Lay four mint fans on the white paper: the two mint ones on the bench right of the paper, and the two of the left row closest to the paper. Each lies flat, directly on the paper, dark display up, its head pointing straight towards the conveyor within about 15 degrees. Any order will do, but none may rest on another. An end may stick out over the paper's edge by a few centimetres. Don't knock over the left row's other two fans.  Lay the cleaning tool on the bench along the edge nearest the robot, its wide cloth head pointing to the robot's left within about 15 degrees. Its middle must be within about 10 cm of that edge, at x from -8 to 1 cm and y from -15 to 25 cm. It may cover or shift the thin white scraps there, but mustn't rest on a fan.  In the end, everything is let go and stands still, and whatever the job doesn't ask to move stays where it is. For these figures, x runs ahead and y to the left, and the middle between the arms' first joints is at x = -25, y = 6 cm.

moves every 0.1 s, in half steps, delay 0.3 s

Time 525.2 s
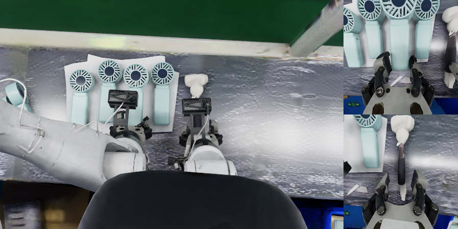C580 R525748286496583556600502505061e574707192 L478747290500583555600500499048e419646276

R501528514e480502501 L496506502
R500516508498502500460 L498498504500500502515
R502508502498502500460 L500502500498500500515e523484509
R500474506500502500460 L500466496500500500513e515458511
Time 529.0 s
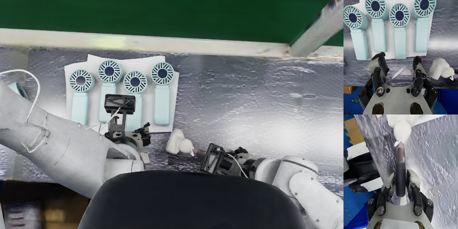C580 R538747263447583519535501594028e618682190 L477739285499584554600502499070e426633280

R511544489500478498490
R504544498500490500490
R496528498498498502522e503498518
R498512498498500500522e513488521
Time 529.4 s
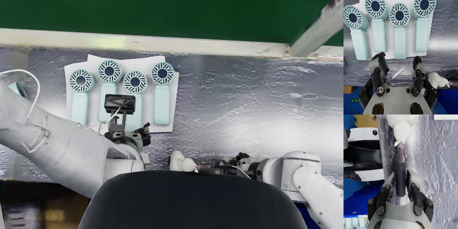C580 R541752259445583505510500600028e621679193 L477739285499584554600502499070e426633280

R504502502500498500520
R502502500500498500505
R508462500
R514422497
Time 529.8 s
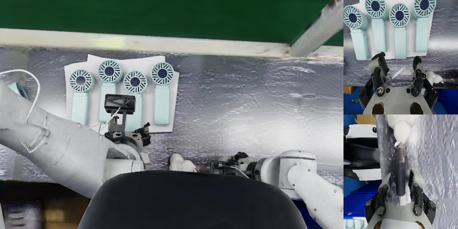C580 R541756259444583504507501600047e621679196 L477739285499584554600502499070e426633280

R520404503502500500521
R524410499502500498521
R518448499502500498514
R508484500
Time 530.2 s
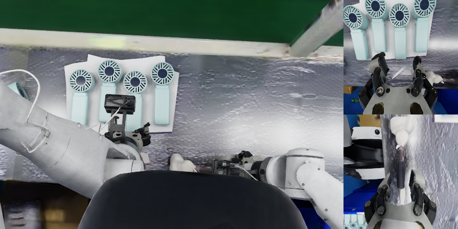C580 R542746258444583503507501600052e625674197 L477739285499584554600502499070e426633280

hold
hold
hold
hold
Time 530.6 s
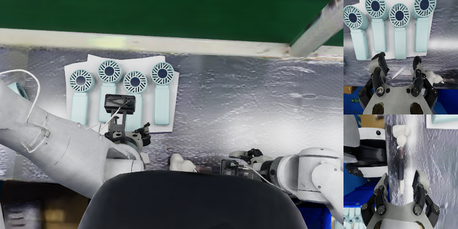C580 R545737258445583504507500600069e630665198 L477739285499584554600502499070e426633280

hold
hold
hold
hold
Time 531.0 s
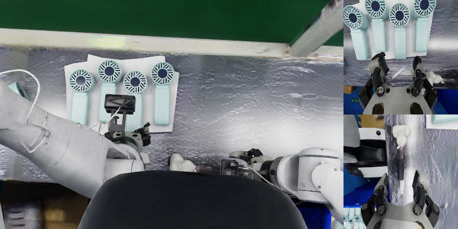C580 R545737258444583504507500600069e630665198 L477739285499584554600502499070e426633280

hold
hold
hold
hold
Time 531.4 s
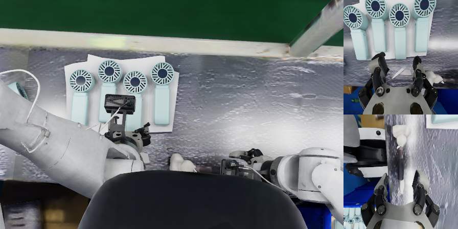C580 R545737258444583504507500600069e630665198 L477739285499584554600502499070e426633280

hold
hold
hold
hold
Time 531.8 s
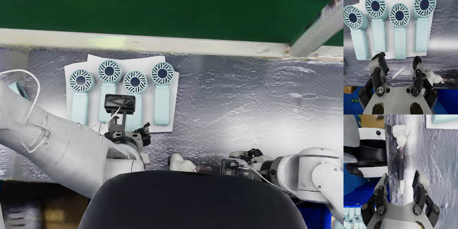C580 R545737258444583504507500600069e630665198 L477739285499584554600502499070e426633280

done
